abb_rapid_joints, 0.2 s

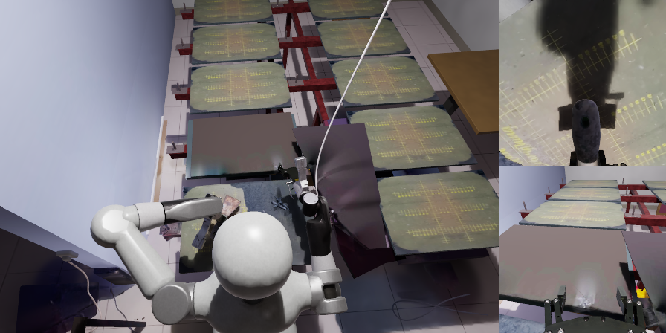R joints 10 15 1 -116 20 50 -2, 563 -212 187, 95 16 -28, 16 -99 -3, 69. L joints -112 35 127 -111 31 -36 -45, 368 118 54, 14 -7 -99, 48 88 1, 31. Camera -108 -1 1284, 52 -2 -85, -7 -100 -2
T_ROB_R: MoveAbsJ [10.2,14.8,0.5,-116.1,19.5,50.5,-1.7], vmax, fine, tool0;
T_ROB_R: g_MoveTo 69.4;
T_ROB_L: MoveAbsJ [-112.4,35.3,126.7,-111.3,31.0,-35.8,-44.9], vmax, fine, tool0;
T_ROB_L: g_MoveTo 30.5;

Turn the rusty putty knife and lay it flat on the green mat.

T_ROB_L: MoveAbsJ [-111.5,40.2,125.5,-111.8,54.2,-50.1,-27.2], vmax, fine, tool0;
T_ROB_L: g_MoveTo 0.0;
